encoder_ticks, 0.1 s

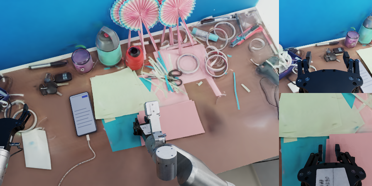R joints -4 14 -43 -124 56 37 -71, 372 -45 38, 72 8 -69, -3 -99 -15, 27. L joints 5 14 -31 -126 -5 49 -46, 459 330 225, 93 -25 -26, -26 -97 0, 70. Camera 120 31 1035, 34 -9 -94, -26 -97 0
1998,2205,1559,636,2689,2474,1242,27,2110,2210,1697,613,1988,2606,1528,70

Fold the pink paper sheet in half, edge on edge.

1968,2182,1584,644,2647,2494,1277,26,2110,2210,1697,613,1988,2606,1528,70
